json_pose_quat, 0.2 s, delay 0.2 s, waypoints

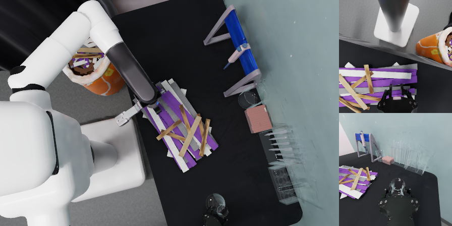R 488 -333 139, 78 57 -26, 59 -81 0, 39. L 334 147 81, 3 2 -100, -34 94 1, 31. Camera 347 -67 1154, 4 16 -99, 97 -24 0
{"right": {"position": [0.488, -0.333, 0.139], "rotation": [0.189, -0.755, -0.244, -0.579], "gripper": 0.039}, "left": {"position": [0.334, 0.147, 0.081], "rotation": [0.014, -0.174, 0.985, 0.007], "gripper": 0.031}}

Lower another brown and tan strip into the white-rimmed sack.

{"right": {"rotation": [0.190, -0.755, -0.244, -0.578], "gripper": 0.000}, "left": {"position": [0.365, 0.089, 0.073], "rotation": [0.015, -0.176, 0.984, 0.008], "gripper": 0.030}}
